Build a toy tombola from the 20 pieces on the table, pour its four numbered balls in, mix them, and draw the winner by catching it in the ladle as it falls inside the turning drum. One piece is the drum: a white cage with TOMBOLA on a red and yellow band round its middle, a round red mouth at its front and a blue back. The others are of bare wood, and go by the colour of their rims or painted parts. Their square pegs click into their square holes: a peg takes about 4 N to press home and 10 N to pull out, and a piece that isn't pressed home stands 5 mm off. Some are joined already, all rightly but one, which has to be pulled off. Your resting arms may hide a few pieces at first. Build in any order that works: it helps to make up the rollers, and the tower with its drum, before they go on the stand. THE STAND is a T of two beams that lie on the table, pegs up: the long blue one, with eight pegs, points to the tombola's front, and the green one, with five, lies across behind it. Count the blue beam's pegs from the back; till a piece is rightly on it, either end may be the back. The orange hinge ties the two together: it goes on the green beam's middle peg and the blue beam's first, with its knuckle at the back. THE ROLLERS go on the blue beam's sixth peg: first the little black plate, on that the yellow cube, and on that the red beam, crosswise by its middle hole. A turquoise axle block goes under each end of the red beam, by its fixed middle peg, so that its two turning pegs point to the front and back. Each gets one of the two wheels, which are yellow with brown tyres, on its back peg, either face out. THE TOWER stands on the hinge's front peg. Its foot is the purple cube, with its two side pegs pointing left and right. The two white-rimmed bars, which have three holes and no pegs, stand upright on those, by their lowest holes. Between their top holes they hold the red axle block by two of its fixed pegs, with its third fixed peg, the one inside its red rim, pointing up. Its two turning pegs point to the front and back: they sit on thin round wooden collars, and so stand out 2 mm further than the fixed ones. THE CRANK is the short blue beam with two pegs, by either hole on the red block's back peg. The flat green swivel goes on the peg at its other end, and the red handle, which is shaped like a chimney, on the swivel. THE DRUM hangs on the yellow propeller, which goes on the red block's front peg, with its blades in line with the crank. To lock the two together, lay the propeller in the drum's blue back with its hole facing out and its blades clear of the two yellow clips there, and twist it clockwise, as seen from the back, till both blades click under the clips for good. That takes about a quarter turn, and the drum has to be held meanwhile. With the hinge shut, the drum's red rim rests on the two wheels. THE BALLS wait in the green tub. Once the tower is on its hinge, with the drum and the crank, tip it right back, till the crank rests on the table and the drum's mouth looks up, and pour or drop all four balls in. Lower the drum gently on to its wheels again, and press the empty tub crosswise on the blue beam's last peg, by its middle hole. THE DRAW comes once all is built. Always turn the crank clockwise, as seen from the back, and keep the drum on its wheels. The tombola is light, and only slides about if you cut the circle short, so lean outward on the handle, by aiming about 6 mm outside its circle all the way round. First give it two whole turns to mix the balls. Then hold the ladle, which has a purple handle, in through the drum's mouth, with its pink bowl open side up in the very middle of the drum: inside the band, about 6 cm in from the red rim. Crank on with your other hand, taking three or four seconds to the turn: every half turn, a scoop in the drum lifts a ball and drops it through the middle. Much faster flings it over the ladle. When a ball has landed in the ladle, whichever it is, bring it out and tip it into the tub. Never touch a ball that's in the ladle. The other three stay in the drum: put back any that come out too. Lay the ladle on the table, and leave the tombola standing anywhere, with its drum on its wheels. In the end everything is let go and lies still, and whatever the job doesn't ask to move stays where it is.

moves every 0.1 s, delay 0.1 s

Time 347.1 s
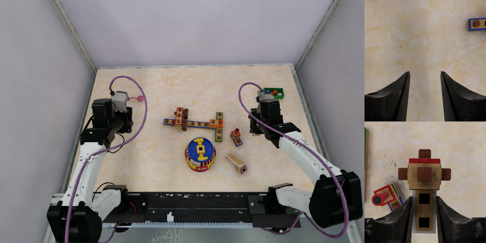C560 R571717365501572569600500499031 L433699364512565575599500483042

R513538499511500502490
R505527502509499501490
R499521505507498501490
R496512506505497501490
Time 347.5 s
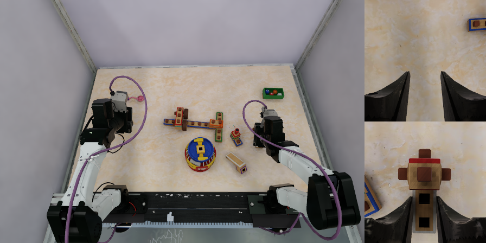C560 R577733359504572569600499495031 L433699364512565575599500483042

R496508505503497501490
R497503503503497501490
R497501503502497501490
R497500501502497501490
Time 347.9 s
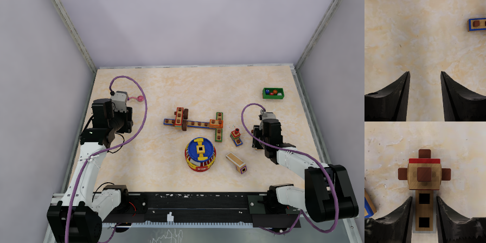C560 R577737359503572569600500495031 L433699364512565575599500483042

R497500501
R497500500
R497500500
R497500500
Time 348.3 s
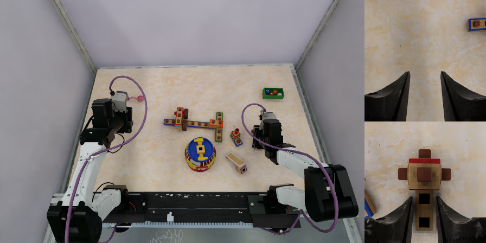C560 R577737360503572570600500496031 L433699364512565575599500483042

R497500500
R497500500
R498500500
hold
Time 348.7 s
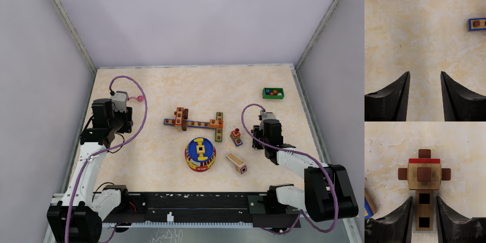C560 R577737360502571570600500498031 L433699364512565575599500483042

hold
hold
hold
hold
R499500499500500500514
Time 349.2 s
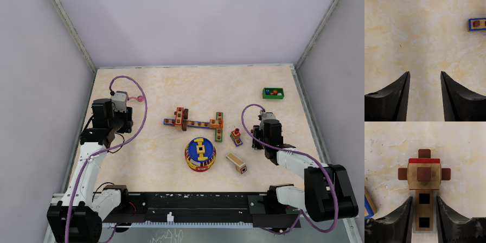C560 R576737360501571571600500498031 L433699364512565575599500483042

R500500500500500500514
R500500499499500500513
R502499500
R502499496498501499500
